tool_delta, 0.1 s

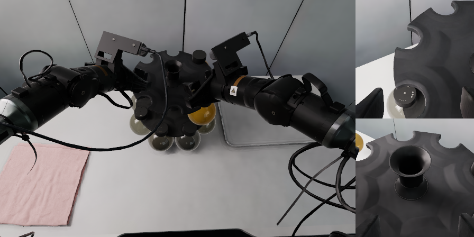R 57 399 370, -50 55 67, 80 0 60, 63. L -110 417 413, 31 60 74, 92 0 -39, 63. Camera 687, 2 84 55, 100 -2 0

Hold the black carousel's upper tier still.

R508495514501499499501 L497461498508503494501
